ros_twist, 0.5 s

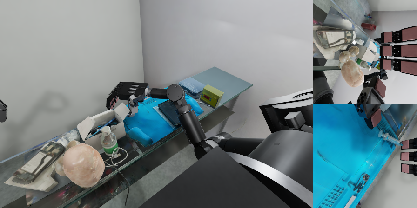R 670 -236 24, -8 90 -43, 93 -9 -36, 95, tips -31 89 163, 15 190 211, 11 215 186, 11 234 156. L 588 174 282, -59 -78 19, -74 62 26, 40, tips -21 -99 156, -32 -139 155, -37 -159 131, -36 -177 103. Base. Head -36 41. Camera 96 -37 595, 61 -43 -66, -58 -82 0

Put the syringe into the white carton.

right_twist: {linear: {x: -0.018, y: 0.000, z: 0.001}, angular: {x: 0.00, y: 0.00, z: 0.01}}
right_gripper: {position: 0.095}
right_thumb: {thumb_x: 0.000, thumb_y: 0.000, thumb_z: 0.000}
right_index: {index_x: 0.000, index_y: 0.000, index_z: 0.000}
right_middle: {middle_x: 0.000, middle_y: 0.000, middle_z: 0.000}
right_ring: {ring_x: 0.000, ring_y: 0.000, ring_z: 0.000}
left_twist: {linear: {x: 0.000, y: 0.000, z: 0.000}, angular: {x: 0.00, y: 0.00, z: 0.00}}
left_gripper: {position: 0.039}
left_thumb: {thumb_x: 0.000, thumb_y: 0.000, thumb_z: 0.000}
left_index: {index_x: 0.000, index_y: 0.000, index_z: 0.000}
left_middle: {middle_x: 0.000, middle_y: 0.000, middle_z: 0.000}
left_ring: {ring_x: 0.000, ring_y: 0.000, ring_z: 0.000}
cmd_vel: {linear: {x: 0.000, y: 0.000}, angular: {z: 0.000}}
head: {pan: 0.00, tilt: 0.00}
